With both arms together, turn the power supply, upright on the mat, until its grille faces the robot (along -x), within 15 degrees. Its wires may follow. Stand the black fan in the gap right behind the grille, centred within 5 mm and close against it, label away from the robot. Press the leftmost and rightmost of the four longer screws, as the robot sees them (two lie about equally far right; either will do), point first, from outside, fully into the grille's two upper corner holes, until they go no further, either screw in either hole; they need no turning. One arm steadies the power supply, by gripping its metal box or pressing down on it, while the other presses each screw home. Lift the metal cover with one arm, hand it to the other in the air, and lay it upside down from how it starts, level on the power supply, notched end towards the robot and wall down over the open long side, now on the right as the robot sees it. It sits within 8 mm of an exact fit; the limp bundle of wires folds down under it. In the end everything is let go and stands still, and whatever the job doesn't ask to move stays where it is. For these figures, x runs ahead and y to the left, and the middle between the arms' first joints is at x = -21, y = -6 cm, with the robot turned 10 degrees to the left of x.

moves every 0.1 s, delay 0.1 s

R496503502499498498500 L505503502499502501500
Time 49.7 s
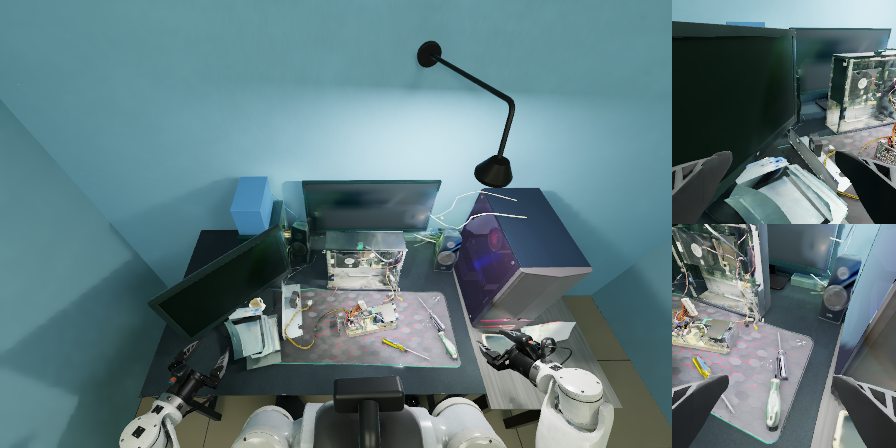C550 R613732331470560574593500537083e601732225 L408731329532527591594501467082e437724208

R493505505498496497500 L510505504498503502500
R490506506498495496500 L514506506498504503500
R490506505498495496500e511483494 L514507506498504503500
R490507505498495496500e512481493 L514507506497504502500
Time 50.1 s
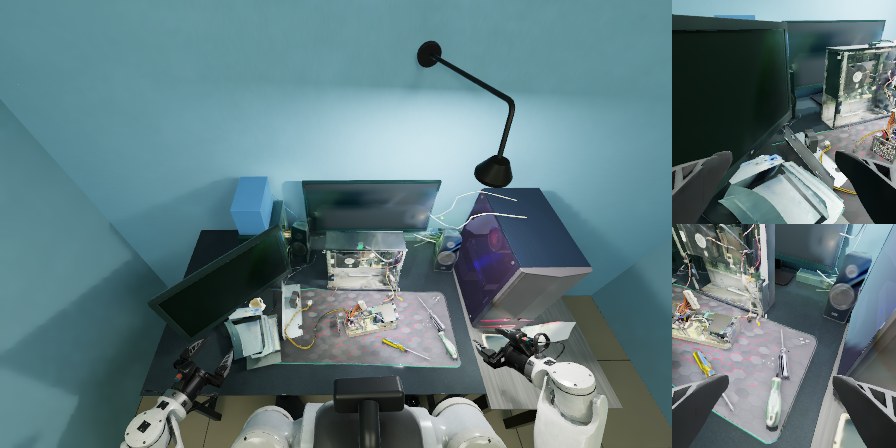C550 R610733333469563571590496543083e604730225 L413733330535530589593503463082e435724208

R490509504497495496500 L513506505497504502500
R489507505498494497500 L513506505498504503500
R490506505498494496500 L513507506498504503500
R491507505498495496500 L514507506498504502500
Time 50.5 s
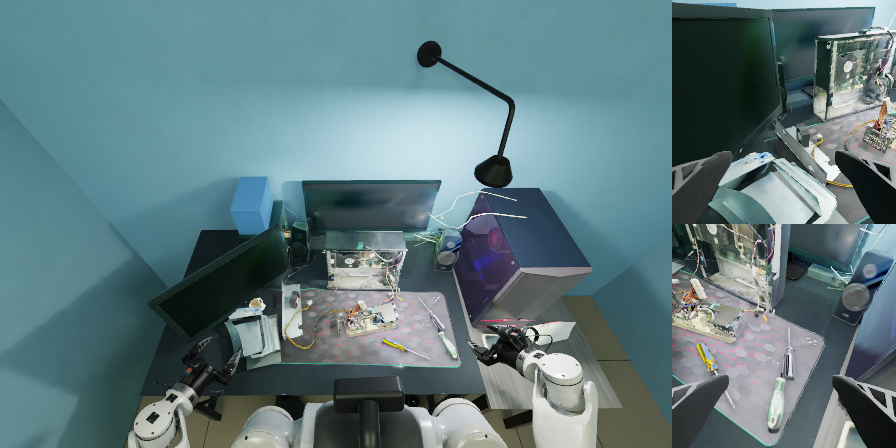C550 R606736336467567566586493550083e608724225 L418736333539535585590505457082e433723209

R490507506498495496500e511488503 L514507505497504502500
R489507506498495496500e512487504 L514507505497504502500
R489508504497495496500 L513507506498504503500
R490507504497495496500 L513507505498504503500
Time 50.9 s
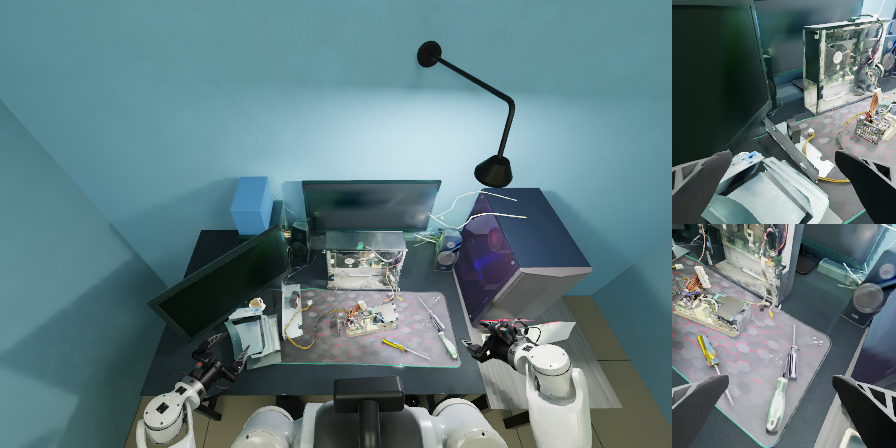C550 R603739338467571563583490555083e612721226 L423738335542539582588507452082e430722210

R490507505498495496500 L514506505497504502500
R490507505498495496500 L514507505497504502500
R490507505498494496500 L513507505498504503500
R490506506498494496500 L513507505498504503500
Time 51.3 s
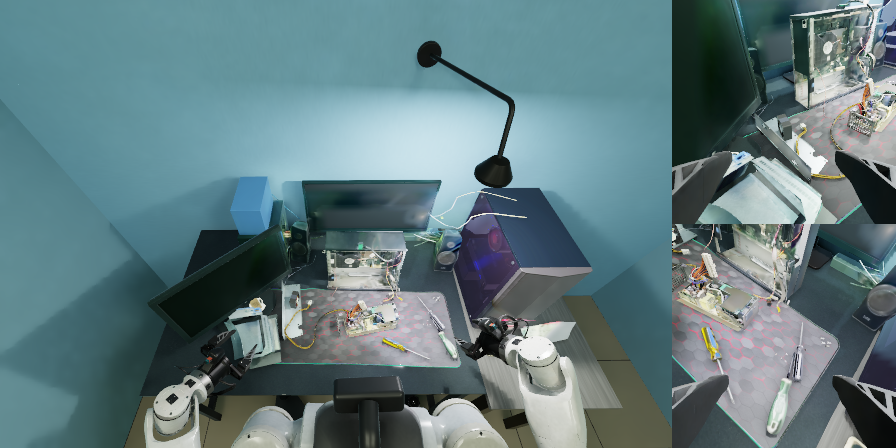C550 R599741340467574558578487561083e616719230 L428741336544543579585509447082e427721212

R491507505498495497500 L514507505497504502500
R491507505498496497500 L514507505497504502500
R491507506498496496500e512486510 L513506506498504502500
R491506506498495496500e513484512 L513506506498504502500
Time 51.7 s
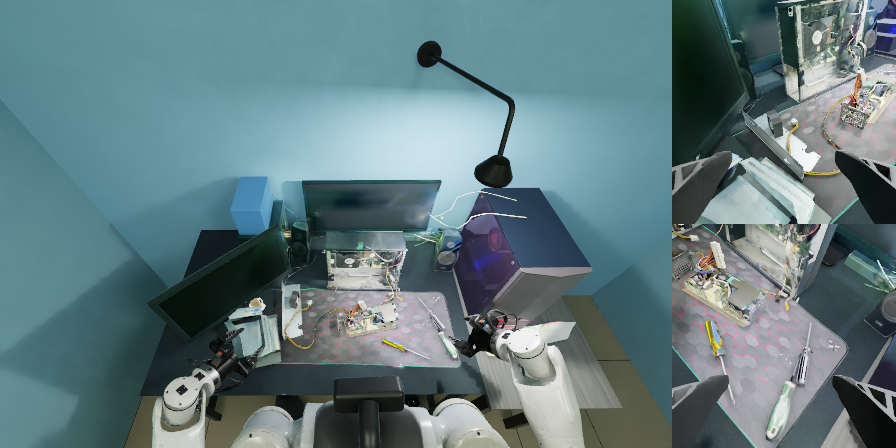C550 R596744343467577554573485566083e620715234 L433744338547547574581510442082e423720214

R490507504497494496500 L513506505497504503500
R491507505497495496500 L514506505497504503500
R491507505498495496500 L514506506498504502500
R492507505498495496500 L513506506498504502500
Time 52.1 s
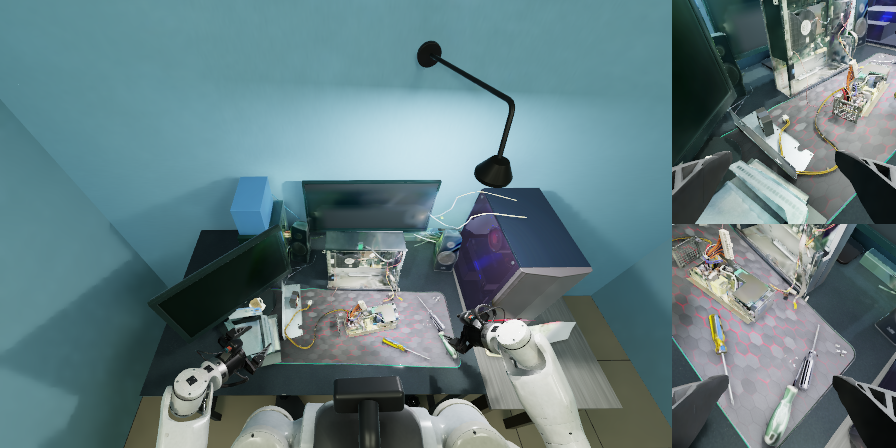C550 R592746345467581549567483572083e625710239 L438746340549552570578510438082e419719217

R491507506498495497500 L513506505498504503500
R491507506498496497500 L513506505498504503500
R491506505498496496500 L513507505498504502500
R491506505498495496500e509484517 L513507505498504502500
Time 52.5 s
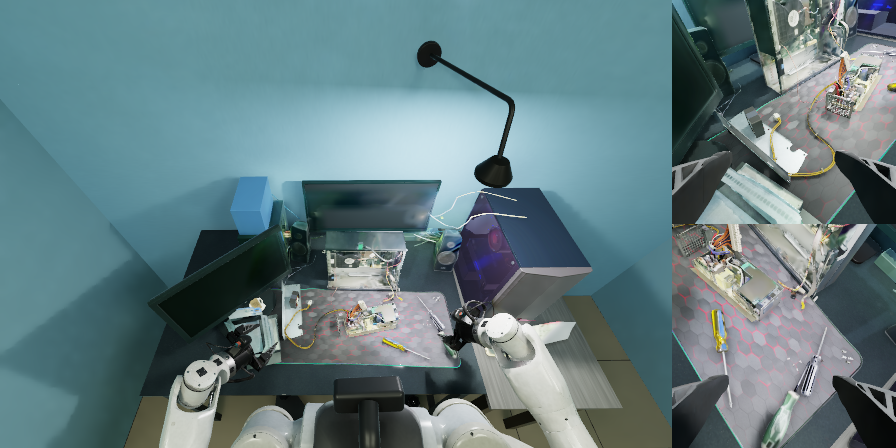C550 R588749347469584544561482577083e628707245 L443749342551556566574512433082e414718221

R492506506498495496500e509483518 L513506505497503503500
R493508505497495496500 L513506506497503503500
R491508505497495496500 L514506506498504502500
R491507505498496496500 L513507505498504502500
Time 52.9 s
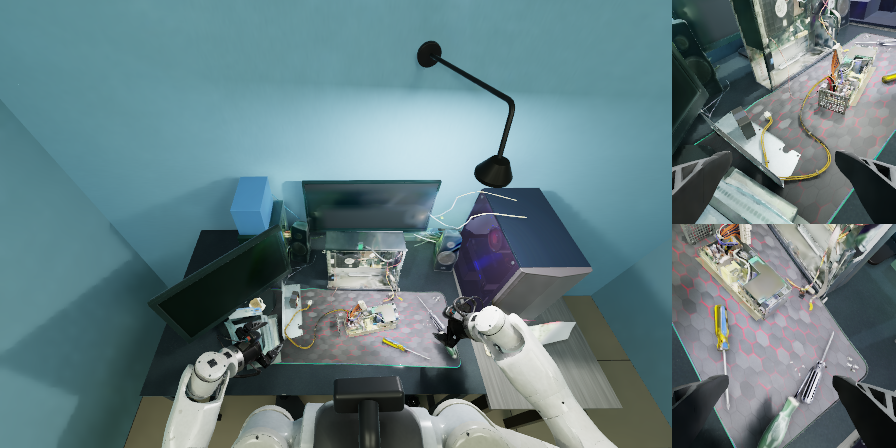C550 R585751350470587539554481582083e632701252 L449751345552560561570512429082e410717226

R492506505498496497500 L511507505498504503500
R492506505498495497500 L511507505498504503500
R492506506498495496500 L511507505497504502500
R491507506498495496500 L512507505497503502500
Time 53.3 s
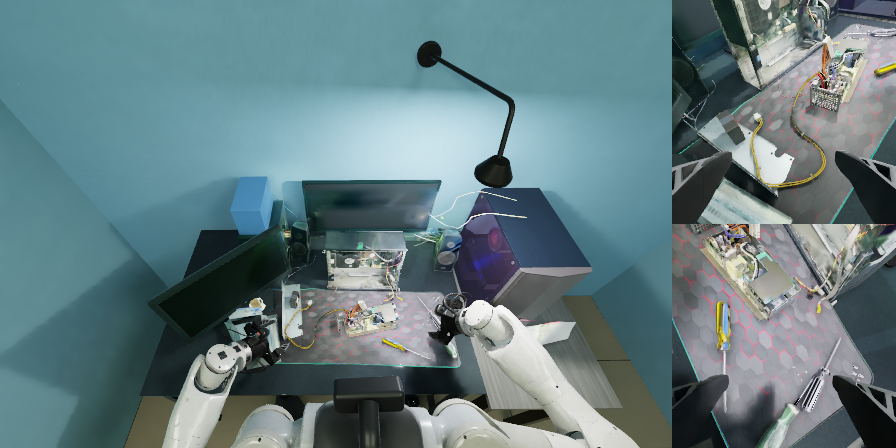C550 R581754352472589535548481586083e633696260 L454754346553564556565512425082e405715232

R492507506498495496500 L511507506498503503500
R492506505498495496500 L512507505498504503500
R492506505498495496500 L512506505497504502500
R491507506498495496500 L512507505497503502500
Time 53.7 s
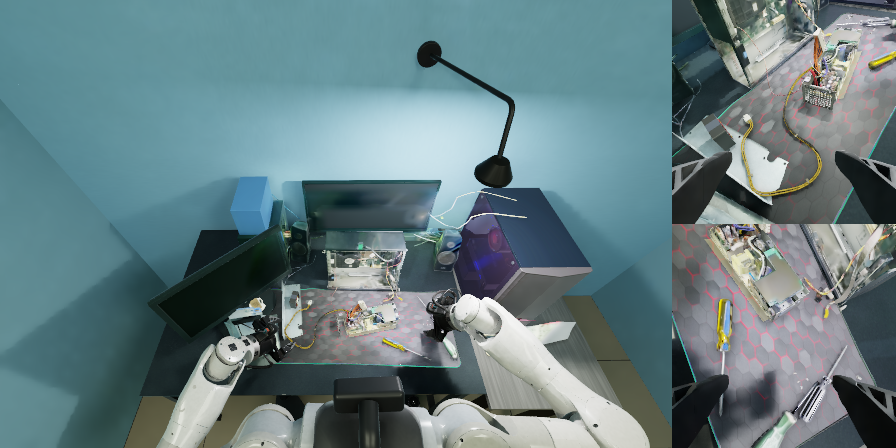C550 R577756355475592530540481590083e634688270 L459757349553568550560512421082e400713241

R492507506498496496500 L511507506498503503500
R492507505497496496500 L512507505498504503500
R492507505497495496500 L511507505497504502500
R492507505498495496500 L511507505497503502500
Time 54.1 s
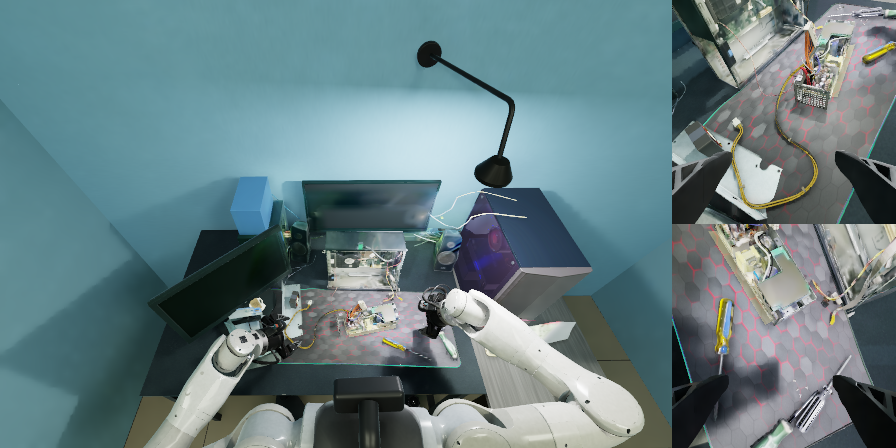C550 R574758357478594526533482593083e633683279 L464759350554571546555511417082e396709249

R492508505498495496500 L510507506498503503500
R492508505498495496500 L511507505498504503500
R492507505498495496500 L511507506498504503500
R492506506498495497500 L510507506498504503500
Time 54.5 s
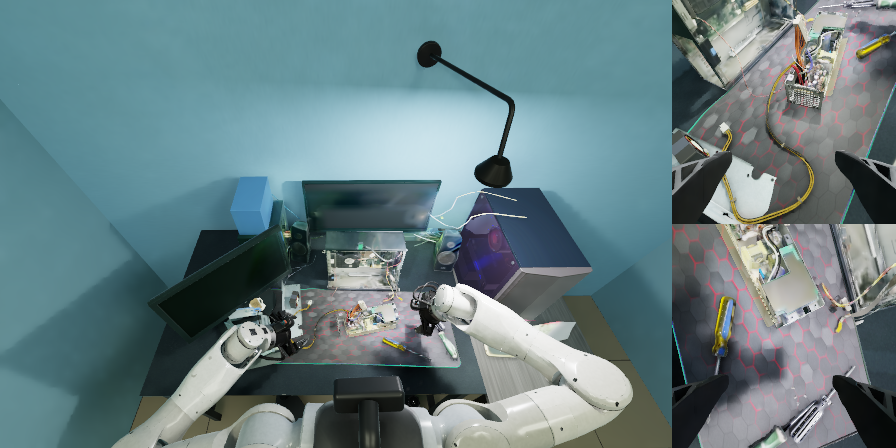C550 R571761359481596522526483595083e630677288 L469762352553574540550511414082e394705259

R491506506498495497500 L509506506498503503500
R492506506498496496500 L510505507498503503500
R491506506498496496500 L514505507498504502500
R492507506498495496500 L513505507498504502500
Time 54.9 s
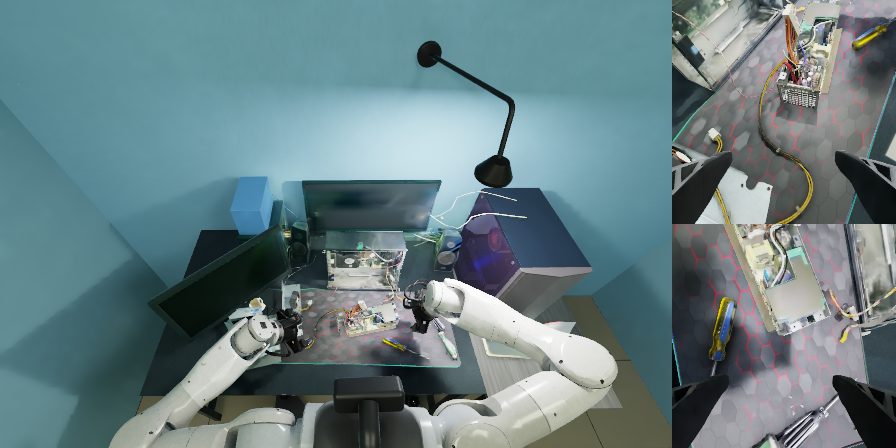C550 R567764362485597518519485597083e626674296 L473765354552578535545510411082e395708267

R492507506498495496500 L512505506497503502500
R491506506498495496500 L511506506497503502500
R491506506498495497500 L512506506498503502500
R491506506498495497500 L512507506498504502500
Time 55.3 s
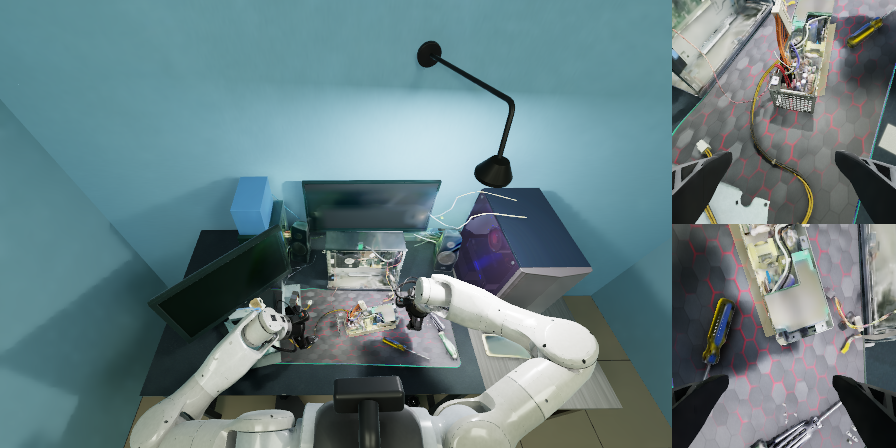C550 R564766364489598514511487599083e620671304 L478767356550581530541509409082e398716274

R491507506498496496500e482491519 L512506506498504502500e506506520
R491506506498495496500e481491519 L511506506497503503500e506503521
R493506506498495496500 L511506506497503503500
R493506506498496496500 L512507506498504502500
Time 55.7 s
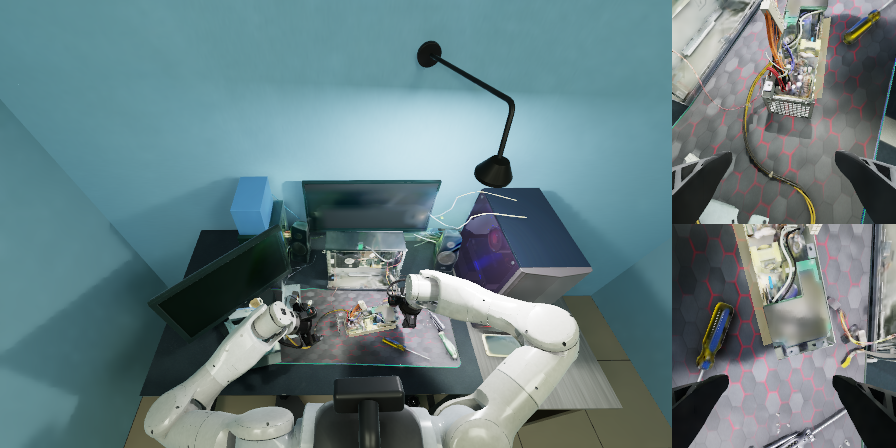C550 R560768367493599511503490599083e614669312 L483770358549584524535507407082e402719282

R491507505498495496500 L511507506498504502500
R491507506498495496500 L511507505497503503500
R492506506498496497500 L511506505497503503500
R492506506498496497500 L511506505498503502500
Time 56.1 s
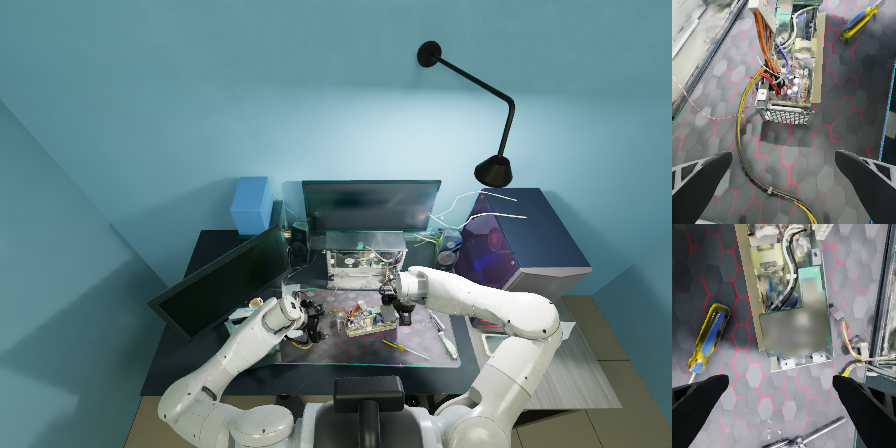C550 R557771369498600507496493600083e607668318 L489773360547586519529505405082e406722290

R493505505499496497500 L509506505498503502500
R494504504499497497500 L507505503498503502500
R494504503499497498500 L506504504
R494504504499497498500 L506504503499502501500
